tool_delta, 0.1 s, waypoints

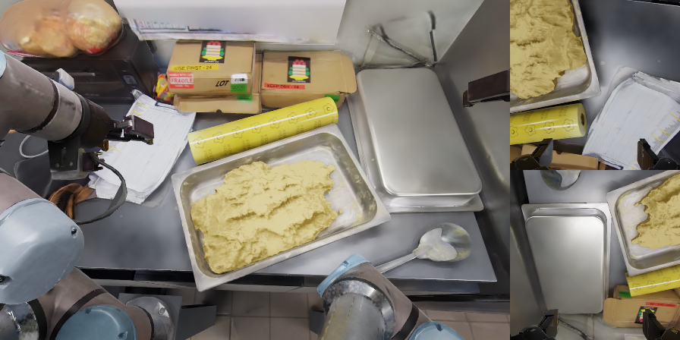R 361 333 279, 2 88 48, -100 2 1, 87. L -265 454 285, 8 94 32, -99 10 -6, 88. Camera 769, -2 90 44, 100 3 0

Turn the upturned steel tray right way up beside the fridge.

L583481586496519486500
